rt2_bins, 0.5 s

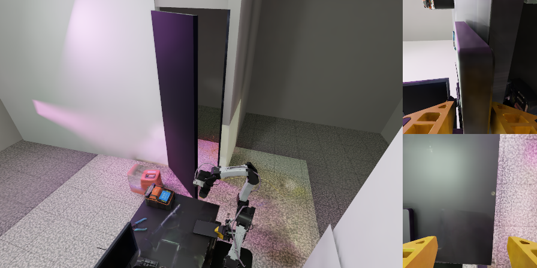R 301 -170 296, 35 3 -93, 6 -100 0, 57. L 137 4 149, 98 9 -20, -20 0 -98, 28. Camera -4 747 1519, 26 -77 -58, -95 -32 0

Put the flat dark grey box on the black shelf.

0 128 128 128 128 128 128 98 128 128 140 127 127 127 255
